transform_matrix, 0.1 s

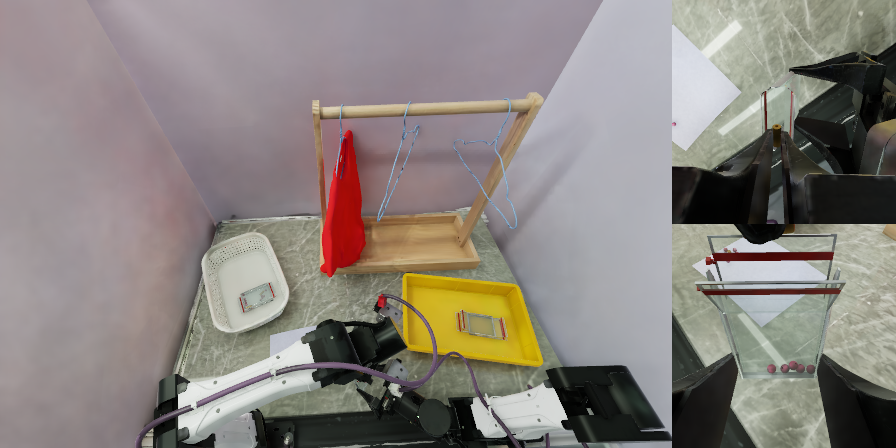R 107 10 108, 62 76 -19, 78 -63 2, 66. L 121 28 212, 36 -28 -89, -61 -79 0, 6. Camera -53 73 893, 66 -1 -75, -5 -100 -3
right matrix: 0.109 0.779 0.618 0.107 0.161 -0.627 0.762 0.010 0.981 0.016 -0.194 0.108; gripper: 0.066
left matrix: 0.706 -0.610 0.361 0.121 -0.544 -0.793 -0.276 0.028 0.455 -0.002 -0.891 0.212; gripper: 0.006

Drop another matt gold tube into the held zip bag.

right matrix: 0.109 0.779 0.618 0.107 0.162 -0.627 0.762 0.010 0.981 0.017 -0.195 0.108; gripper: 0.054
left matrix: 0.706 -0.610 0.361 0.121 -0.544 -0.793 -0.276 0.028 0.454 -0.002 -0.891 0.212; gripper: 0.000
